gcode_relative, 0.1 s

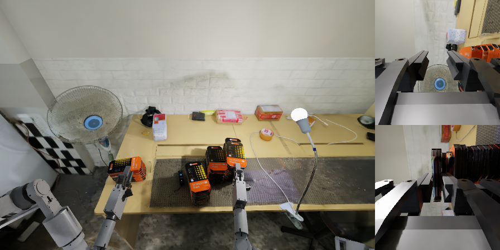R 588 -254 213, 98 -19 -9, -9 3 -100, 15. L 561 288 220, 100 -7 1, 1 -4 -100, 33. Base. Camera 103 0 920, 76 0 -65, 0 -100 0

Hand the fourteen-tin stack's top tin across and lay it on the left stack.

T1 G91 G1 X0.0 Y0.0 Z0.0 A0.0 B0.0 C0.0 S0.0
T2 G91 G1 X0.1 Y-2.7 Z1.7 A0.0 B0.0 C-0.6 S33.5
